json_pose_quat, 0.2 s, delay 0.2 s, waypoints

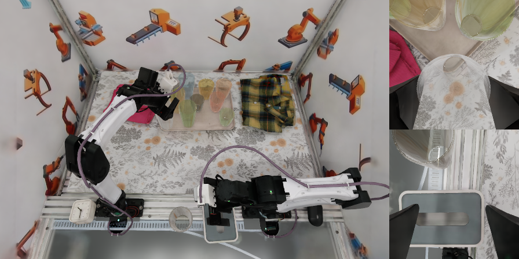R -12 -61 153, -6 71 -70, 100 7 -1, 95. L 382 125 177, 44 -43 -79, -70 -72 0, 84. Camera -137 -6 946, 48 0 -88, 1 -100 0
{"right": {"position": [-0.012, -0.061, 0.153], "rotation": [0.286, -0.632, -0.672, -0.258], "gripper": 0.095}, "left": {"position": [0.382, 0.125, 0.177], "rotation": [0.121, 0.877, -0.355, 0.301], "gripper": 0.084}}

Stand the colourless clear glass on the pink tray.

{"right": {"position": [-0.036, -0.018, 0.182], "rotation": [0.323, -0.600, -0.674, -0.286]}, "left": {"position": [0.405, 0.119, 0.171], "rotation": [0.127, 0.872, -0.359, 0.308], "gripper": 0.043}}
